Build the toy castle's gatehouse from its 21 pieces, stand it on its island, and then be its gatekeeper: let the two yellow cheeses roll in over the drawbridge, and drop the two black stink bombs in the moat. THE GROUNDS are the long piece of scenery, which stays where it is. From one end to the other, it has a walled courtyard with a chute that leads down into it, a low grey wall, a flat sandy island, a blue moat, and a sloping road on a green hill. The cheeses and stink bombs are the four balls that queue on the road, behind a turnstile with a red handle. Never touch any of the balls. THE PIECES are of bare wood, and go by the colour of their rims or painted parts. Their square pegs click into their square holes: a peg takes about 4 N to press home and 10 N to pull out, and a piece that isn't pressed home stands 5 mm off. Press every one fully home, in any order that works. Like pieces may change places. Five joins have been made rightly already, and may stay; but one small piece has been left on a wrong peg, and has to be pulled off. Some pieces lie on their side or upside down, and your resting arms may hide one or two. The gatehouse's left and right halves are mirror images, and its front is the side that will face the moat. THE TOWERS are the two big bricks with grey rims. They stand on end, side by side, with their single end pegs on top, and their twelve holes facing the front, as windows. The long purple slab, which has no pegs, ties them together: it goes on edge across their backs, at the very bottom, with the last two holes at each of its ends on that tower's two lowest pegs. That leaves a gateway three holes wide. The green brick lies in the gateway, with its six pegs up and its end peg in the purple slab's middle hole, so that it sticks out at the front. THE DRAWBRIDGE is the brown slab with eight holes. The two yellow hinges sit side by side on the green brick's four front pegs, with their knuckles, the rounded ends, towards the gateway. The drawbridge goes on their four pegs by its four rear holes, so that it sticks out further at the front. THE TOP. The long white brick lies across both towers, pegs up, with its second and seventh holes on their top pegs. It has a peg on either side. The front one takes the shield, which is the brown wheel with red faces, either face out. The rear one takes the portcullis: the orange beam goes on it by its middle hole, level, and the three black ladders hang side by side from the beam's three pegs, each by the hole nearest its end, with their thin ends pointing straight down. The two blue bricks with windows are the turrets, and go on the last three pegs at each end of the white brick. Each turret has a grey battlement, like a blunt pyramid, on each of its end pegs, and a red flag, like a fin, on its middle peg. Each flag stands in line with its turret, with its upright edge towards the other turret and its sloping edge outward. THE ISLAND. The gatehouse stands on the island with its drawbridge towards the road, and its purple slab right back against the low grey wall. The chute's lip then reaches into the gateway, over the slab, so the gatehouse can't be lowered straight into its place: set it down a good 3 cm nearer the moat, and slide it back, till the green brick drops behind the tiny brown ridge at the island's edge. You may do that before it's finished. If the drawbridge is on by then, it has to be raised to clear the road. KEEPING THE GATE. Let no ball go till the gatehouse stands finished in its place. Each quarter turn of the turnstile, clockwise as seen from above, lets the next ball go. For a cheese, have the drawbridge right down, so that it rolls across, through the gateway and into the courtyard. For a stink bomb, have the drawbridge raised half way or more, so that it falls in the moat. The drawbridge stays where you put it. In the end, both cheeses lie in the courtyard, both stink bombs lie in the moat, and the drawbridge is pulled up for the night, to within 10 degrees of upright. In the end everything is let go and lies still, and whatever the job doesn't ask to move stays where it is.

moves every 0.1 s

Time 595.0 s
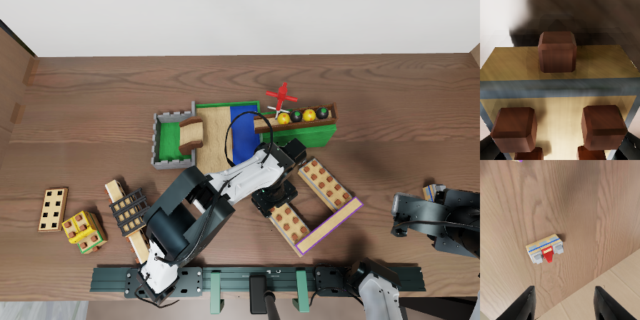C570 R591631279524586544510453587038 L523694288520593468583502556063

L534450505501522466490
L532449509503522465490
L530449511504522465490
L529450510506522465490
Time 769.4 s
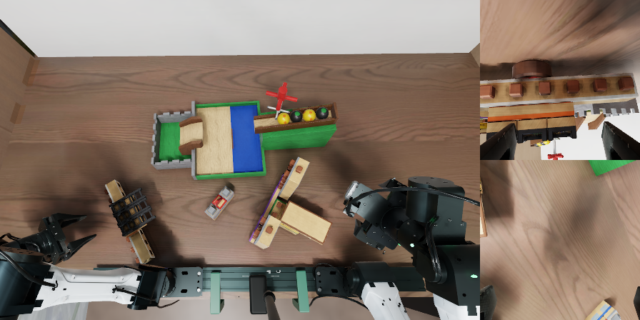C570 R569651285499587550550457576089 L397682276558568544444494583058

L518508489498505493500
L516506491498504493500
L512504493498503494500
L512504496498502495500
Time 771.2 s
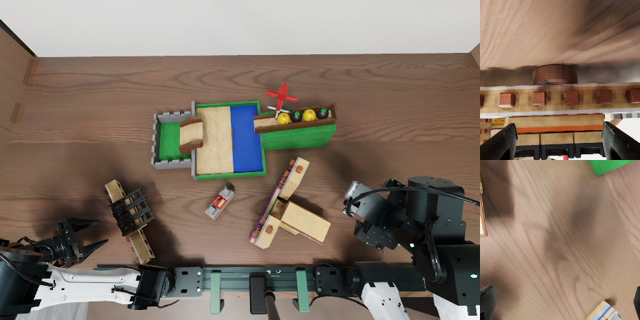C570 R569651285499587550550457576089 L403687273563566541447497585058

L513509506499501497500
L512506506499500497500
L511506507499499497500
L511505507499499497500
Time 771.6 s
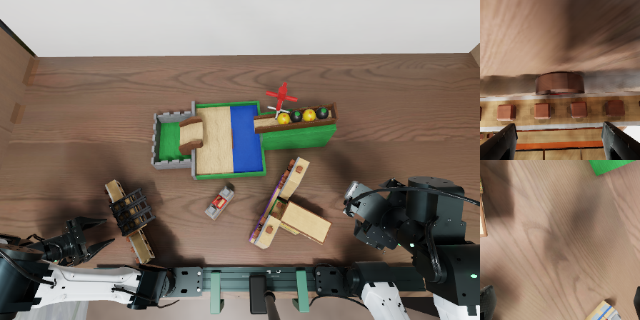C570 R569651285499587550550457576089 L406690274564566540449497586058

L510504507499499497500
L508503506499498497500
L508503506499498497500
L508503507499498498500
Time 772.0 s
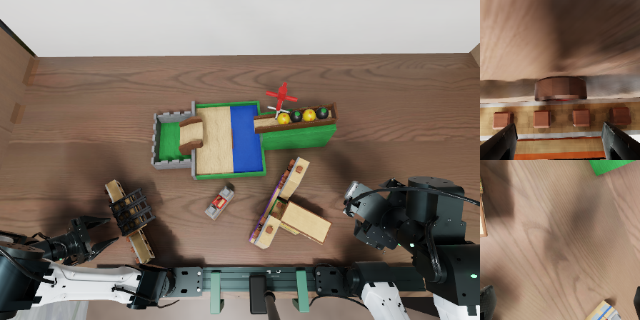C570 R569651285499587550550457576089 L408691275564566540449497586058

L507502506499499498500
L506500505499498497500
L504499504499498498500
L504498504
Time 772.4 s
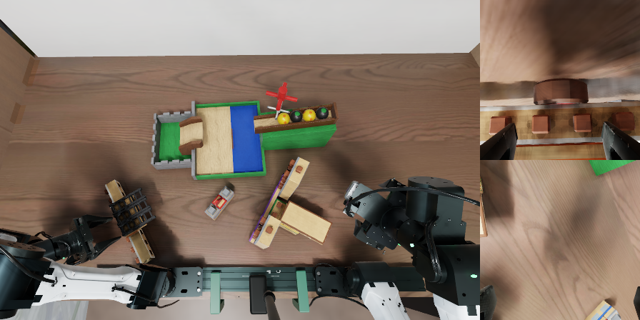C570 R569651285499587550550457576089 L409692276564565540449498586058

L504498504
L503498504
L503498504
L503498504
L503498504
L505499505
L507501506
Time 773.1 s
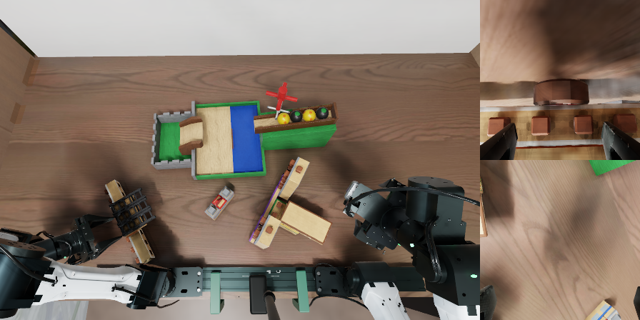C570 R569651285499587550550457576089 L409693276564565540448498586057

L507502507
L506501506
L505501505
L504499504
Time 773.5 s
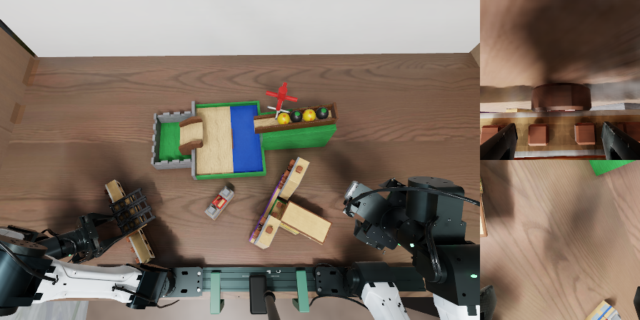C570 R569651285499587550550457576089 L411694277565565540448499586057

L502498503
L501498503
L501498503
L501498503
L501498502
L501498502
L501498502
L501498502
L501498502
L501498502
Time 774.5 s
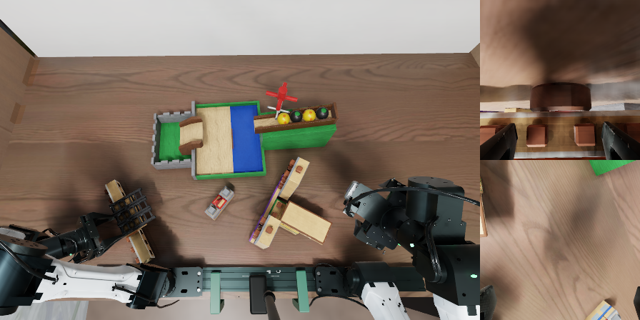C570 R569651285499587550550457576089 L411694278565565540448499585057

L500498502
L500498501
L499498501
hold
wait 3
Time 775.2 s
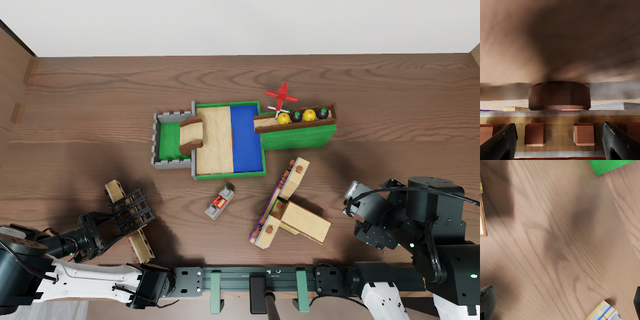C570 R569651285499587550550457576089 L412694278565564540447500585057

R497502499500500503500 L499499500500501501474
R494503498499500506500 L499499500500501500474
R489504497498500512500 L500490500500501500487
R483503496498500517500 L499481500500500500487
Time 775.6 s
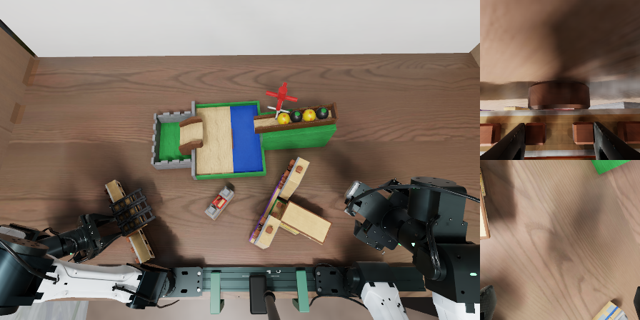C570 R569652284496587549554461575089 L412693278565564540448500585045

R478503495497499521500 L499468500501500500487
R474501494497498524500 L495459502
R476500496498498521500 L492465503502500503490
R474497497500497523500 L490472510505506508490
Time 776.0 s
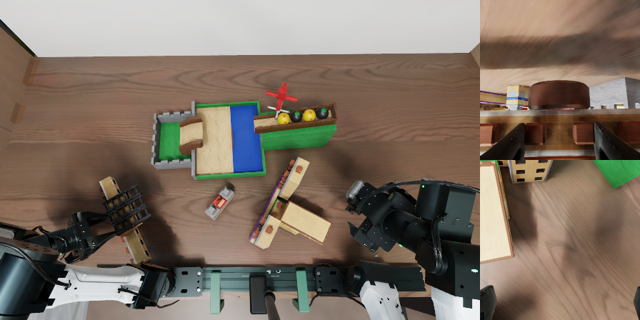C570 R565653283481586547562474574089 L413682278566564539448500586045

R473495497500498526500 L491475517508513509490
R472491498501499529500 L493477522511518511490
R471487500503498530500 L493480523513520512490
R471483502505498530500 L496481523514521512490
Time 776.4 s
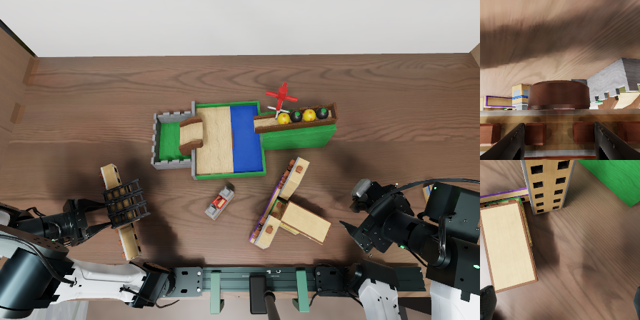C570 R560652283462579548570490571089 L412676284566567533465490593045

R473480503506498530500 L497482524515521512490
R476479503507498527500 L499482525515521512490
R479479503507499524500 L500481525516522511490
R482481502506498520500 L502481525516522510490
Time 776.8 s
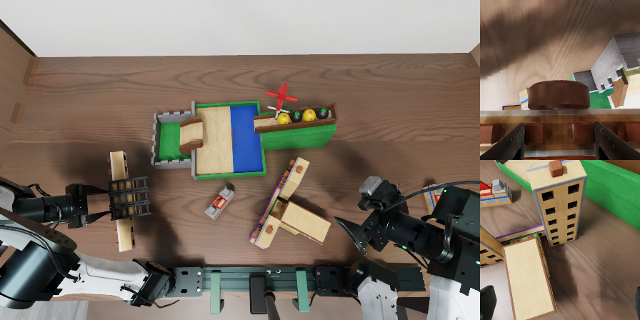C570 R556648284447566553572503569089 L413672292566571526488476596045

R485484501505498516500 L503481526517522510490
R489488501504498512500 L505481526517522510490
R491491500503498508500 L507481526517522509490
R493494499502498506500 L508480526517522509490
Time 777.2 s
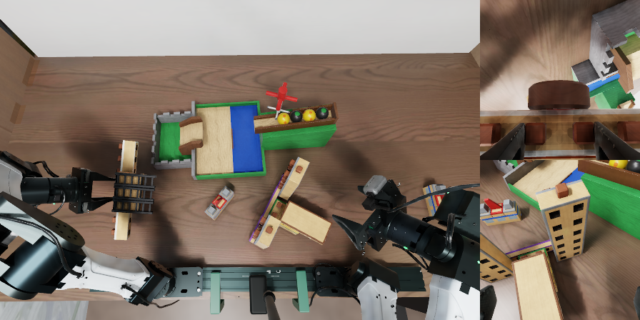C570 R554645284442560555572507569089 L417669299565573520513463592045

R494495499502498505500 L509480526517522508490
R494496499502498504500 L511480526517522508490
R494496499501498504500 L512480525518522507490
R495496499501498503500 L514479524518522506490
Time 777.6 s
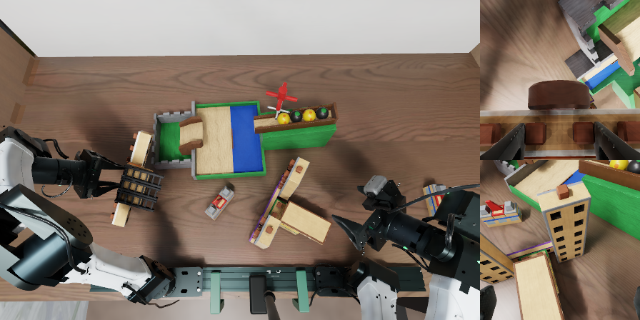C570 R554645284441560555572507569089 L421665306564576515537454580045

R495495499501498503500 L515479524518522506490
R495495499501498503500 L517478525518522506490
R495495499502498503500 L519478525518522505490
R495495499502498503500 L520478523518523505490
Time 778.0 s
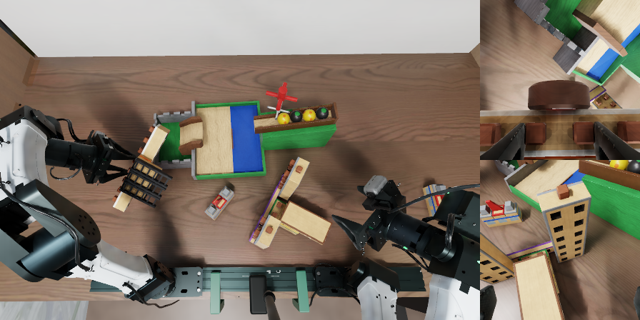C570 R554645284441560555572507569089 L428661313562578510557447562045

R495495499502498503500 L521478522519523504490
R495495499501498503500 L522478521519523503490
R495495499501498503500 L523478521519523503490
R496496500502498503500 L525477520519523502490
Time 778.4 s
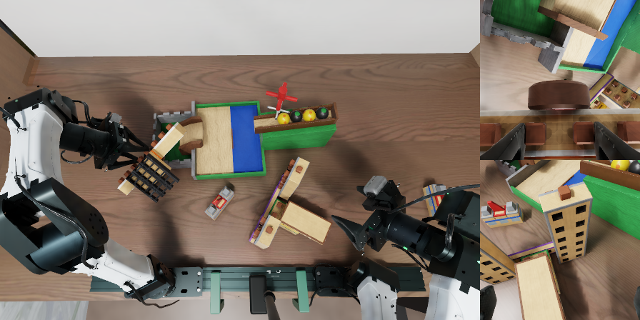C570 R553645284441559555572508569089 L436657318560579507572442539045

R496496500502498503500 L527477519518523502490
R496496500501499502500 L528477518518523501490
R496497500 L529478517519523501490
R497497500 L529478516518523500490
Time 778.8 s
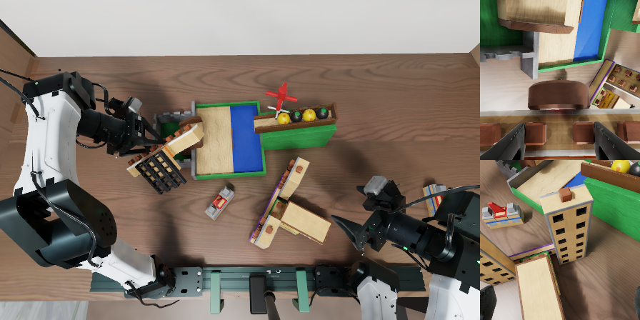C570 R553645284440559555571508570089 L446653322559581503580441512045

R497497500 L530478514518523500490
R497497500 L531477514519523499490
R497497500 L533478512518523499490
R497497500 L534477510518523498490
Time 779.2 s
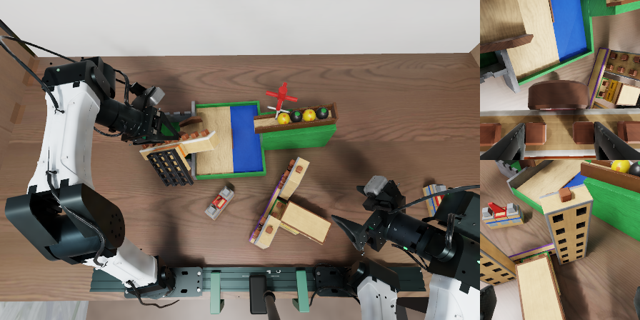C570 R553645284440559555571508570089 L456648325558581501580443484045

R497497500 L535477509518524498490
R498497500 L535477507518524498490
R498497500 L535477506518524497490
R498498500 L535478504518524497490
